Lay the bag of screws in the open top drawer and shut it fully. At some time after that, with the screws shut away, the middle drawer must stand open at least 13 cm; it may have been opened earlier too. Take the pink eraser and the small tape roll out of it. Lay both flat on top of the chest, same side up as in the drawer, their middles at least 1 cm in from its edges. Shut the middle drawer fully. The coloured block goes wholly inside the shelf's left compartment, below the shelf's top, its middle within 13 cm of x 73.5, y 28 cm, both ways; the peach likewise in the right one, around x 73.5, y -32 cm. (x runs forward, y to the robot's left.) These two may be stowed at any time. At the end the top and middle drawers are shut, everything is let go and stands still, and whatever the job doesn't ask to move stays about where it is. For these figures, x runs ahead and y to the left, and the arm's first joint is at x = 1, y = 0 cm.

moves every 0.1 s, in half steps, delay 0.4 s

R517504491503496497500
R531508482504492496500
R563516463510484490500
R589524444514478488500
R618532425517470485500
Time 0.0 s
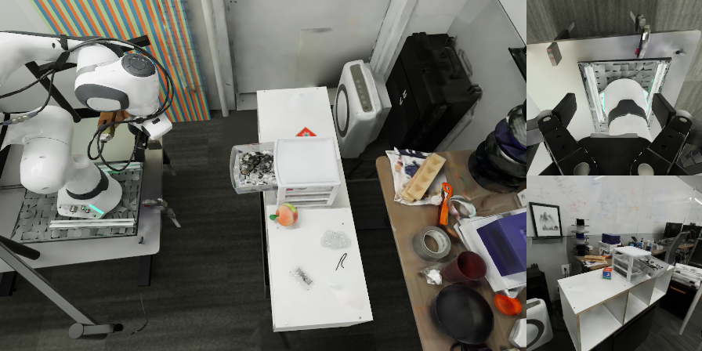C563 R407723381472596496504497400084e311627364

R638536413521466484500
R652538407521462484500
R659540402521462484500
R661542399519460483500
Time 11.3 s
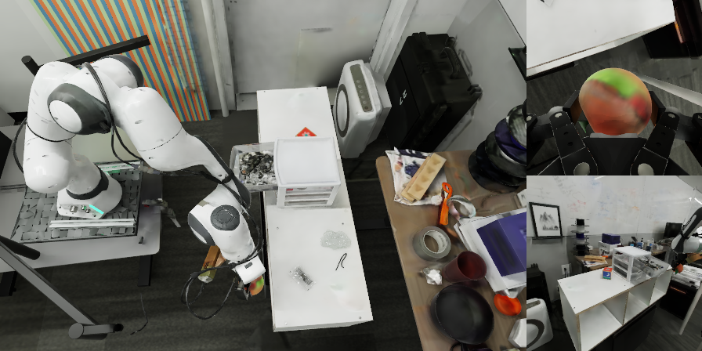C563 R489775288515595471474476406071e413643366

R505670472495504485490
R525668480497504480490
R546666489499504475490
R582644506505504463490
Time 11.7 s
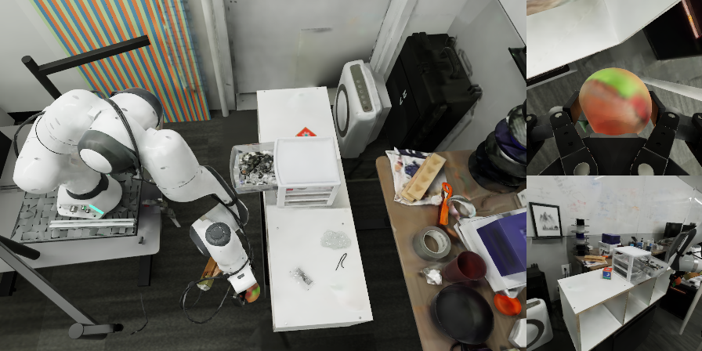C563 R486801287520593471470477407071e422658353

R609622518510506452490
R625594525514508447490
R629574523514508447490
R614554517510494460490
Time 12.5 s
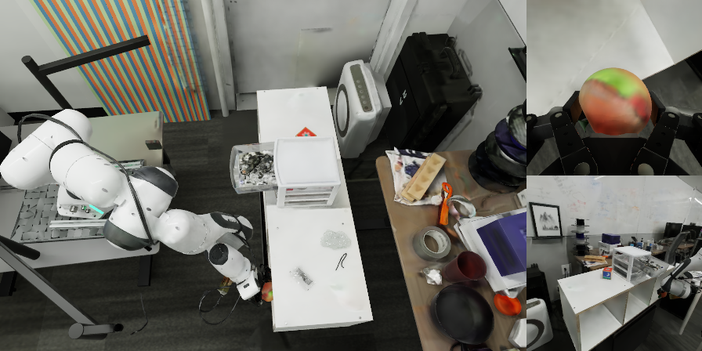C563 R506840293548585480463499407071e422700324

R533534506497488497490
R521530506496492499490
R514522511496492499490
R510514512494492500514
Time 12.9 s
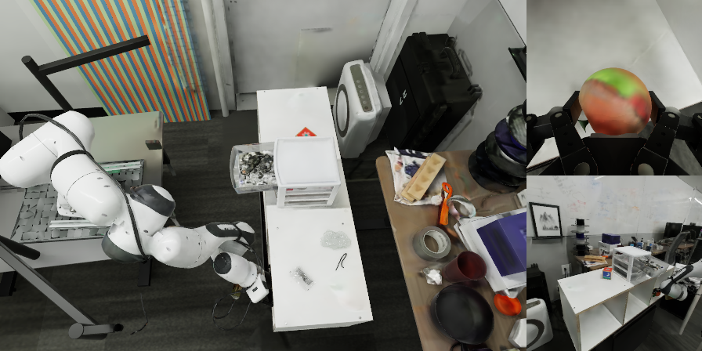C563 R517844295558580488472506404071e417713319

R506510514496492502514
R502510513496492502514
R500510514497492503507
R502508513497494503500
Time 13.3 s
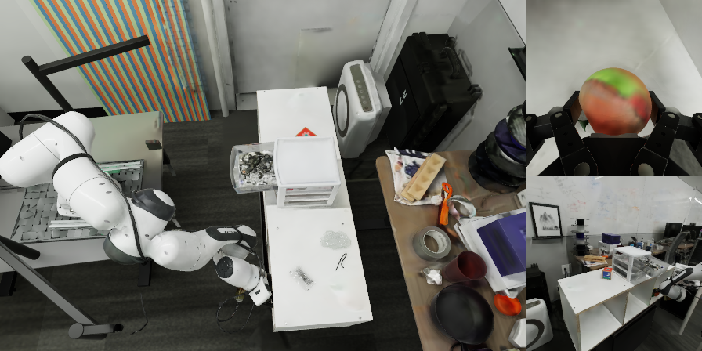C563 R520847294560579489474506404071e415718320

R502504510
R502500504
hold
R497500497
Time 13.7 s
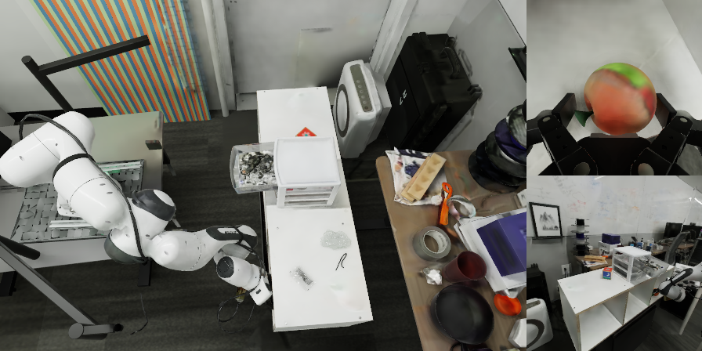C563 R520848295560579489475505403085e415720320

R496500496
R496500496
R496500496
hold
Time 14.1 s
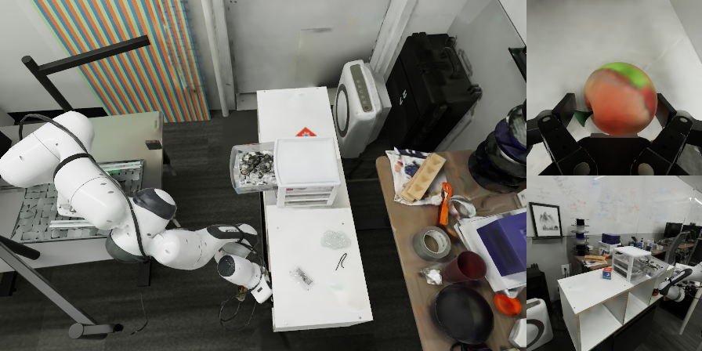C563 R521848296560579490477505403085e416720321

hold
hold
hold
hold
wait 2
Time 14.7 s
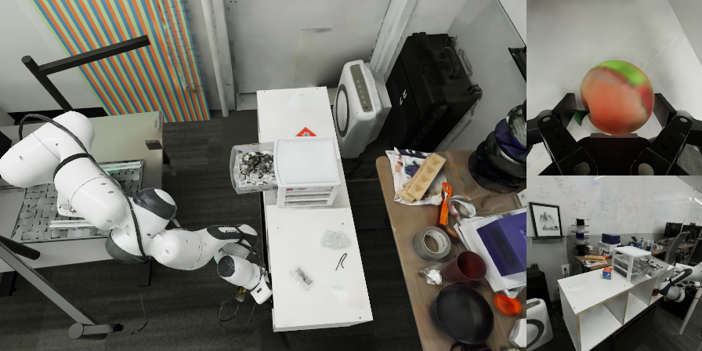C563 R521848295560580489476505403085e416720321

R490482502
R479468505
R452446507499500504500
R427426508499502507500
R386414504499506521500
R353408501498508534500
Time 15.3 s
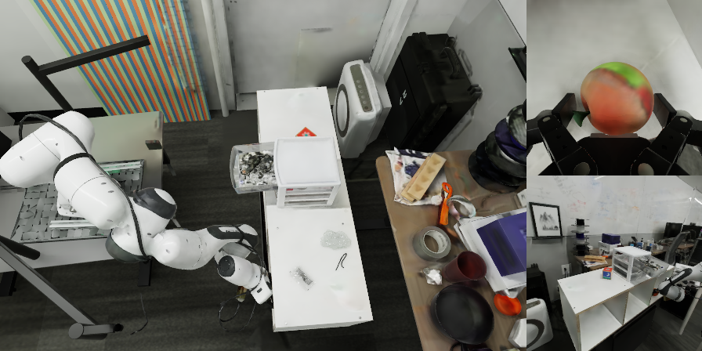C563 R521848295560580489477504403085e416718321

R334394500496512545500
R329382503494512552500
R349358514501512548477
R370340520508512538477
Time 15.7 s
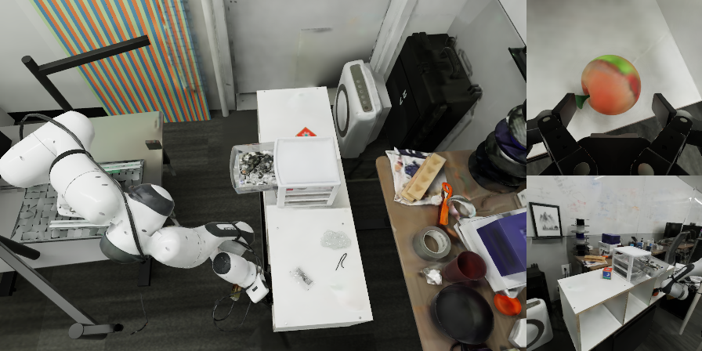C563 R513841294555582487475501403085e417706320

R402326522515512528480
R419322522520512522490
R435322519522510518500
R450322521520510516500
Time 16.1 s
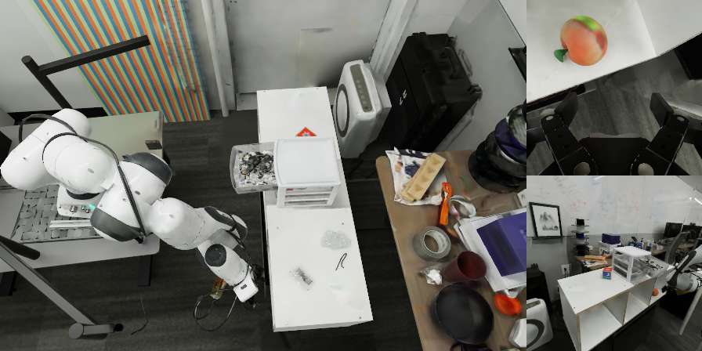C563 R495826290535592481472491404077e421680328

R458326524519508515500
R464330526519508515500
R481338526519508515500
R494348521520508516500
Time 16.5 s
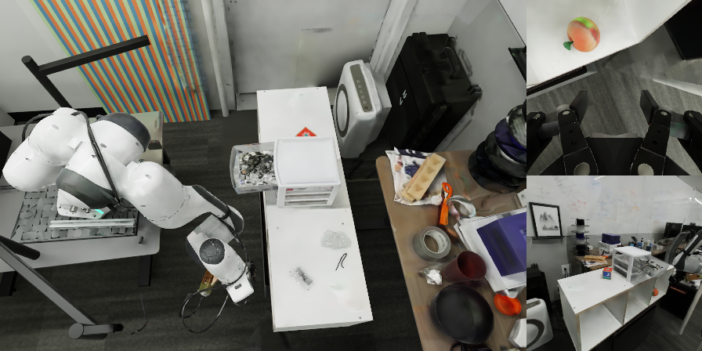C563 R487801289525596486468495405061e414654337

R527378515515518517500
R561406508510526518500
R605454506505536521500
R637492506501542523500
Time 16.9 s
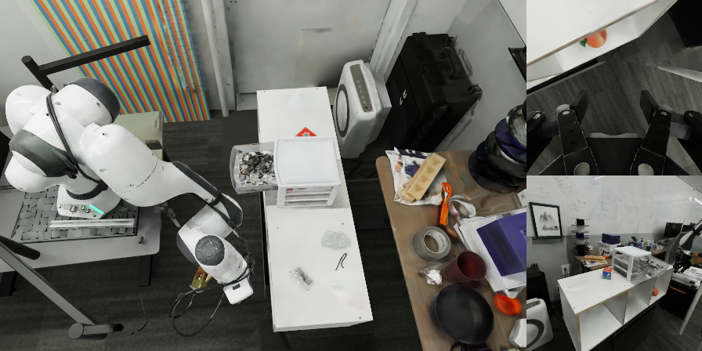C563 R486774291519598496465503406061e403637345

R656524499498544523500
R661548490495542523500
R647556479494538521500
R629556471492534520500
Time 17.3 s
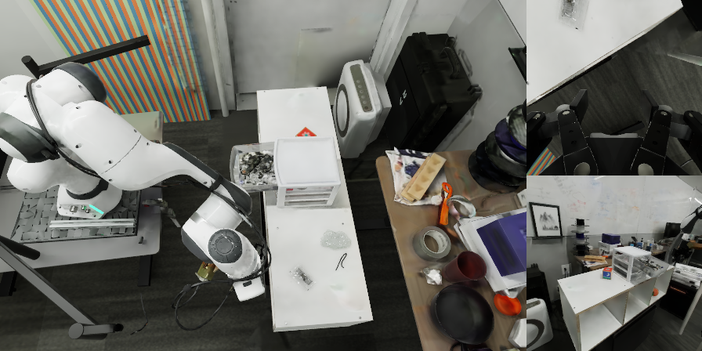C563 R495755295514599503453509412061e400633349

R600548468492526517500
R578540467492522514500
R549534466492514512500
R527530468492510509500
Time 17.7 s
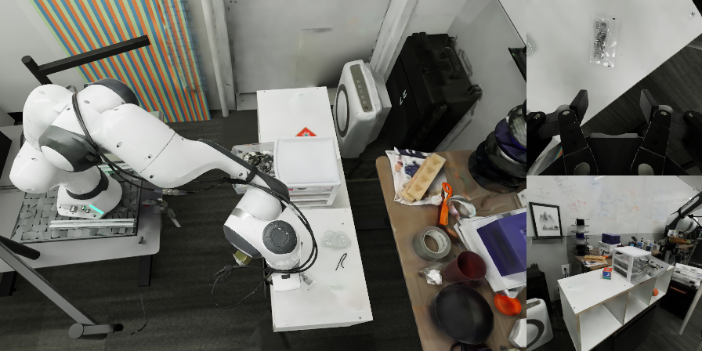C563 R516755299507600504436507423061e413645349

R510528469493508507500
R501526470493506507500
R496526472493506507500
R495526473494506506500
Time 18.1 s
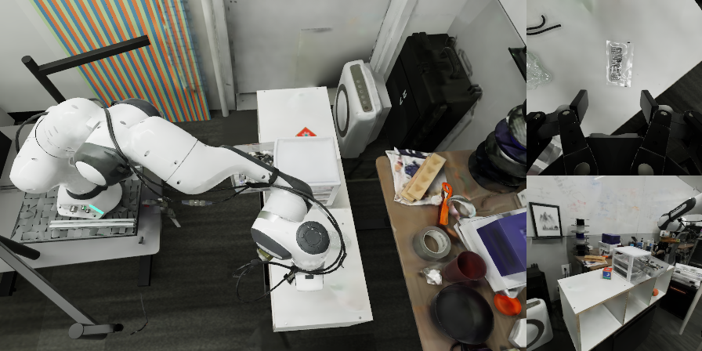C563 R527758299503600503430504429061e421657348

R495524476494504506500
R497518483
R501510493
R503500503
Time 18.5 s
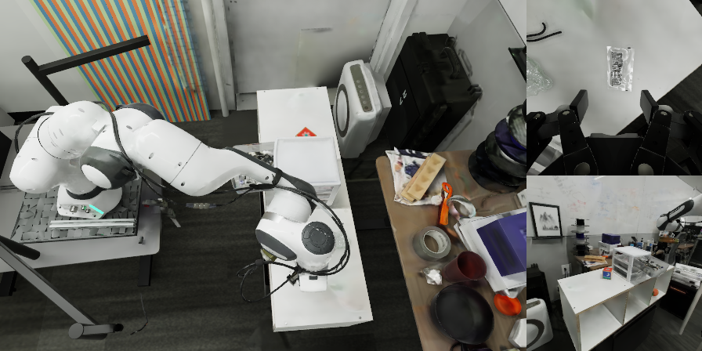C563 R528759298502600502429503430061e423661347

R503494506
R500494506
R497496503
R496498502
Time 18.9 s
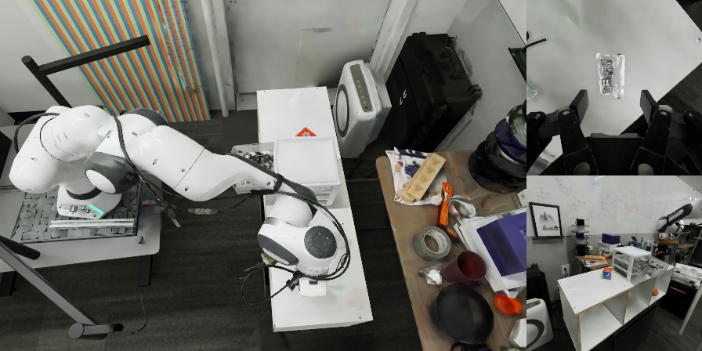C563 R528762295499600500428499431061e424663346

R496498502
R494498503
R494498503
R494498503
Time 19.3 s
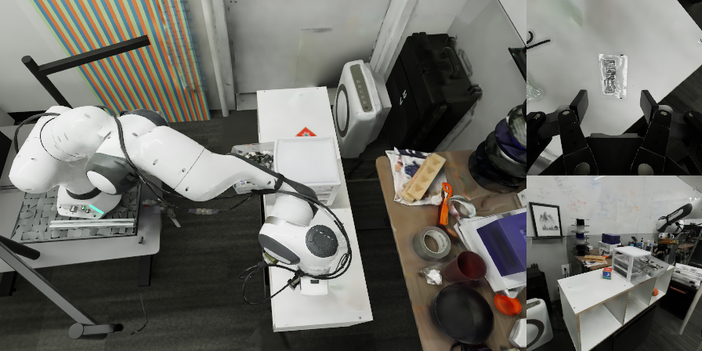C563 R528762295499600500428499431061e424664346

R494498503
R494516503
R494532503
R496556502
R501576499
R507580496
R513576493
R514566491497500494500
R517556491498500493500
R517538491498500493500
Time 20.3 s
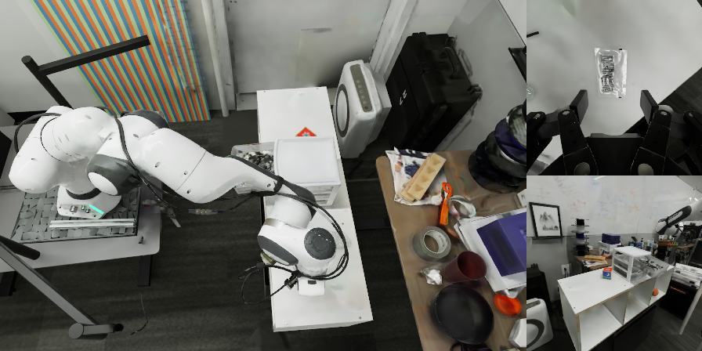C563 R526767297497600501428499431061e424665346

R517524491498500493500
R517514491498500493500
R518510492498500493500
R518510492498500493460
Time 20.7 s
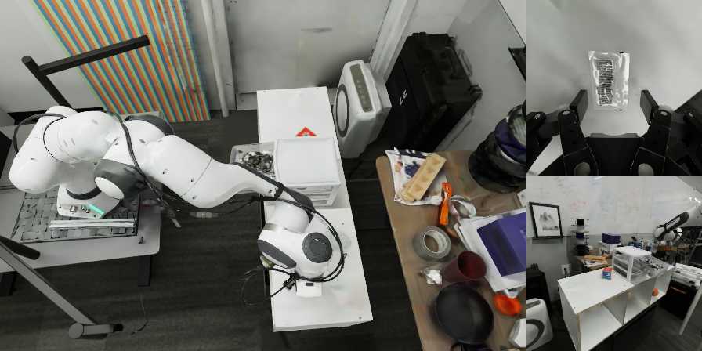C563 R526776297497600501428498431061e426669345

R518510492498500493460
R514510494500500494460
R511510497500500497460
R508508500500500497460
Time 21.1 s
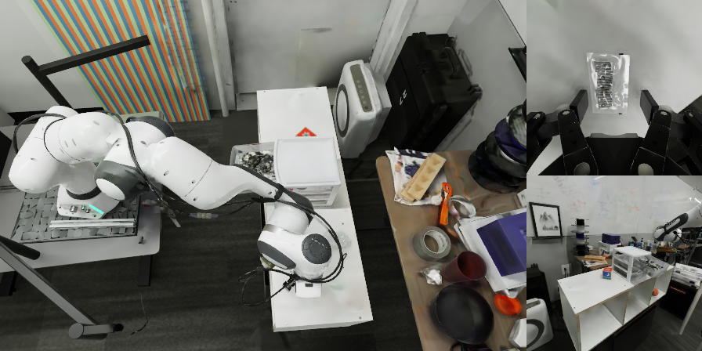C563 R526777296497600501428499431059e426669345

R507508498501500499461
R506508500501500499461
R503508500
R501508501
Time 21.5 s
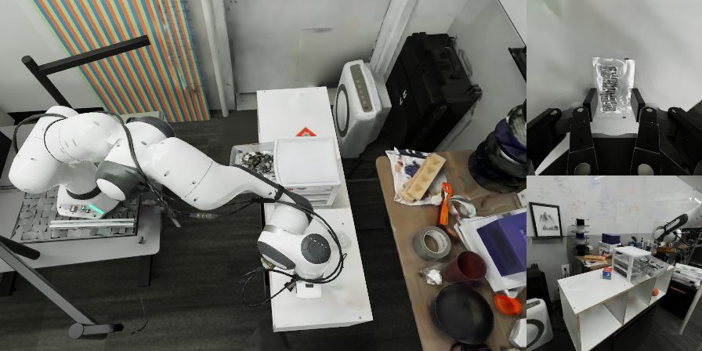C563 R527777296499600500428499431039e426670345

R499508501
R499508501
R499494501
R496478502
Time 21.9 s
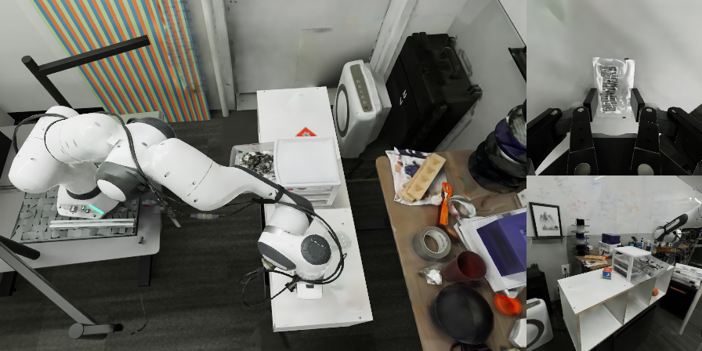C563 R528777295500600500427500432039e426670345

R496456502
R496432502
R494422503
R489418503
R482432505
R476448505502498507490
R475462506502498507490
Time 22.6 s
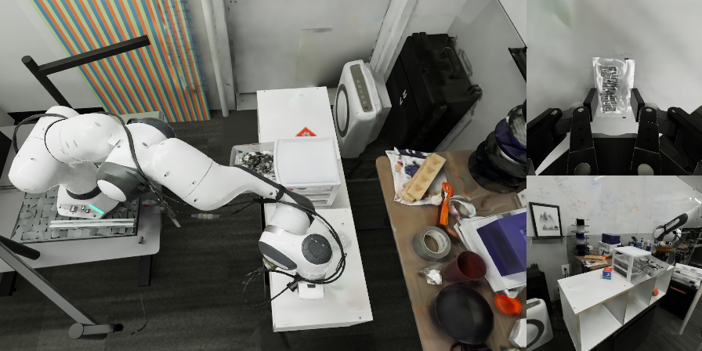C563 R530775295502600500427501431039e426670345

R475470506502498507490
R473472505502498507490
R473472505502498507490
R477472503500498506490
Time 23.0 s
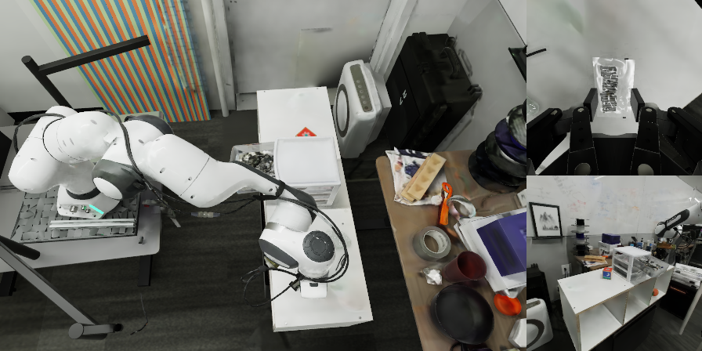C563 R531770295503600500427502431039e425668345

R482478505
R486488503
R490498505
R493504502
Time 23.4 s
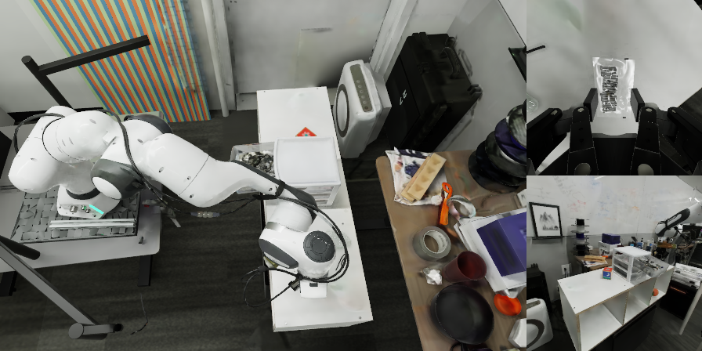C563 R530768295502600501428502431039e425667345

R499506499
R501504496
R506502494
R506500494
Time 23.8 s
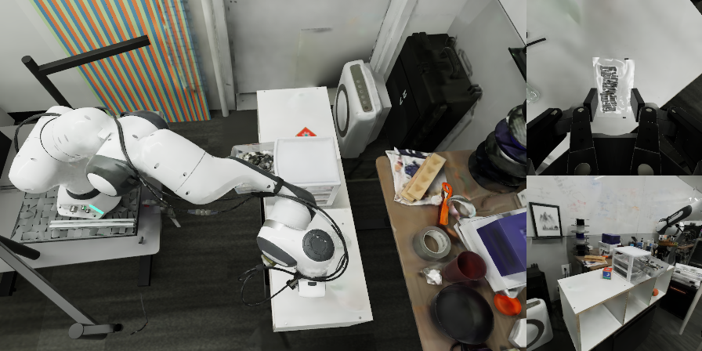C563 R528765296500600501428501431039e424664345

R507500496
R508500497
R508500497
R508500497
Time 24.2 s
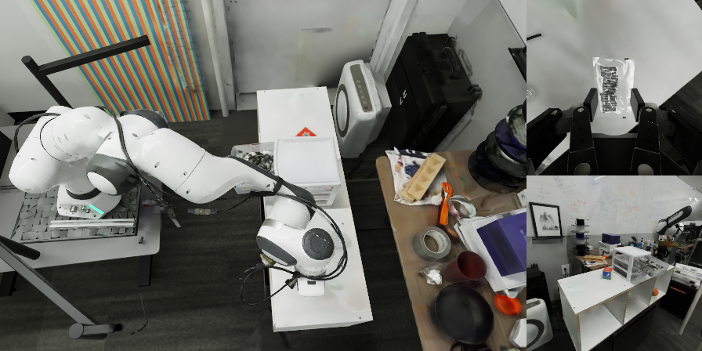C563 R527766296499600501428500430039e424664346

R507500498
R504502498
R504502498
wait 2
R493488510500498500490
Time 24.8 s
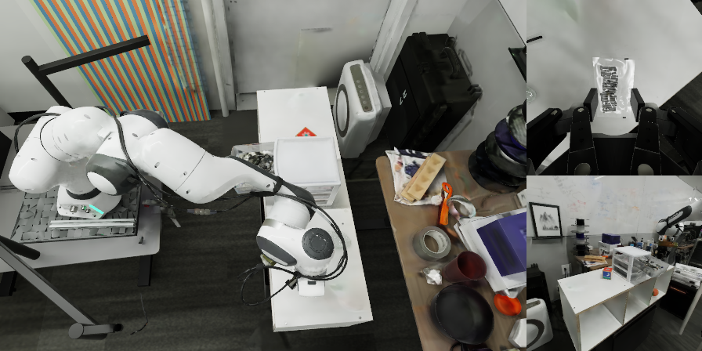C563 R527766296500600500428500430039e424664346

R485476522500494500490
R463448545500484500490
R442424567501476501490
R418398590501466501490
R398380605504460501490
R384372616504456501490
R375374624504456501490
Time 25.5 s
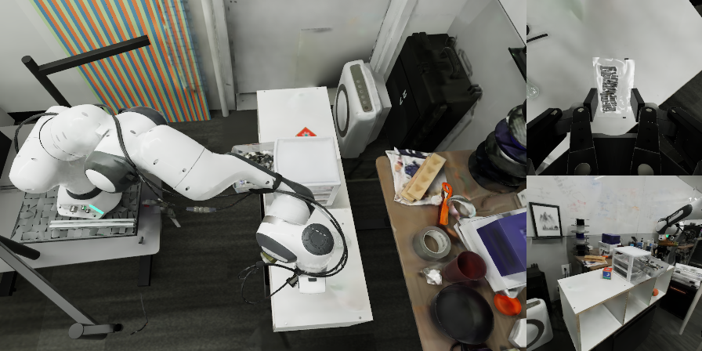C563 R527763297500600499430499428039e423661347

R372386635504454501490
R372400643504452501490
R380424656504450501490
R384444663504450501490
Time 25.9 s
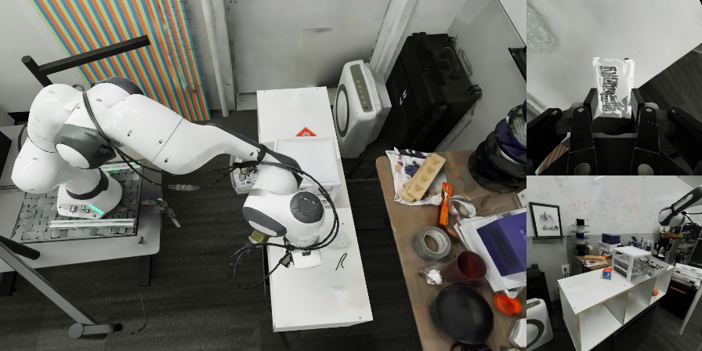C563 R519746310500600498444498417039e413644354

R396470671504450501490
R406488672503452500490
R420504669501454499490
R428512663501454499490
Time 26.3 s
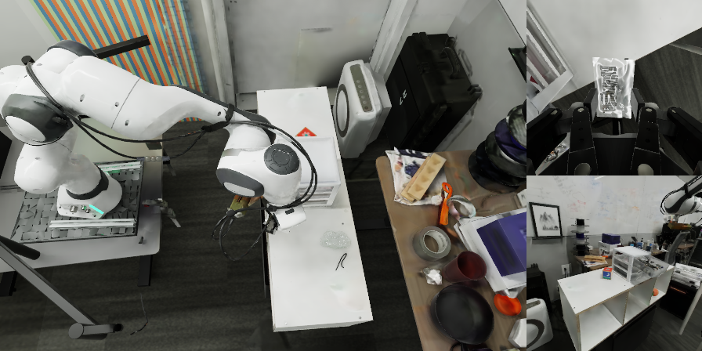C563 R506731330500600499463499407039e396629360

R437522642501458499490
R447528620501460499490
R458544582501472499490
R467556552501482499490
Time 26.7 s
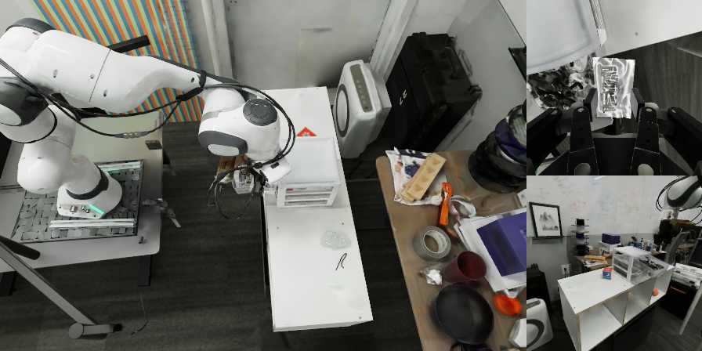C563 R496729356499600500484500401039e384622365

R478560523500488500490
R485562507500492500490
R493544502
R496528499
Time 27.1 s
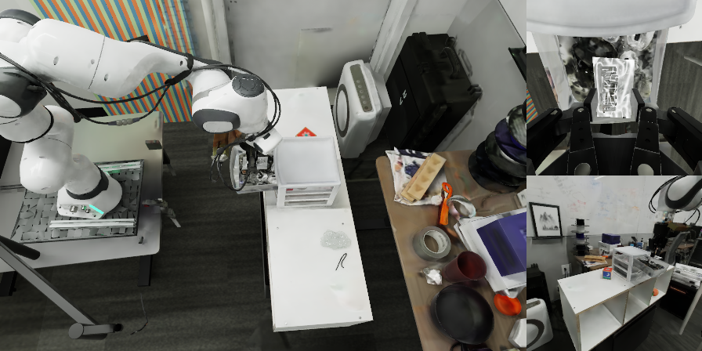C563 R490733376499600500501500400039e380620368

R493524499501496501518
R492524500501496501518
R492524500501496501518
R494520500501496501511
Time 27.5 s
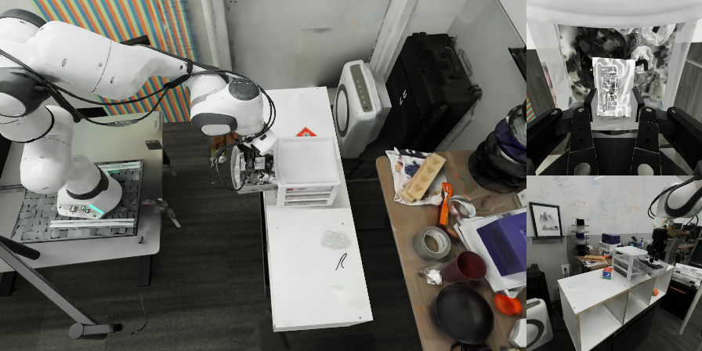C563 R488739378500600500503500400038e381621369

R497510500
hold
R500494500
R500492500
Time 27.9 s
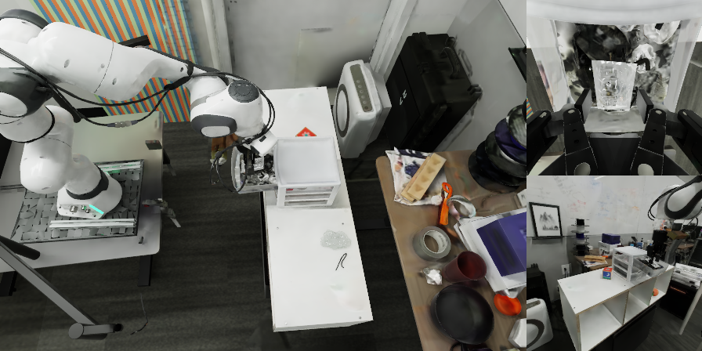C563 R488741378500600500504500400055e382621369

R500494500
R500494500
R500494500
R500494500
